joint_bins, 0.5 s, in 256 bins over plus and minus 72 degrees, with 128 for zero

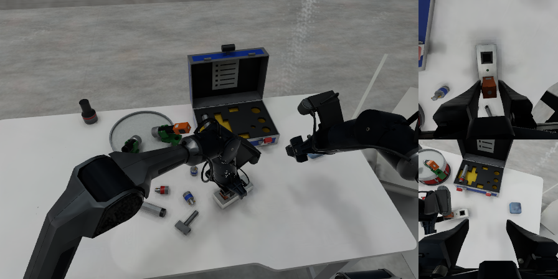R joints -1 68 -50 14 44 -25, 302 -269 203, 54 18 -82, 30 -95 -1, 76. L joints -54 130 -102 -2 59 8, 289 -86 52, 5 -13 -99, -86 -51 2, 35. Camera -107 13 723, 65 -8 -76, -10 -99 2

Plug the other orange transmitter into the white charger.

146 131 133 110 109 141 184 133 107 149 129 123 125 90
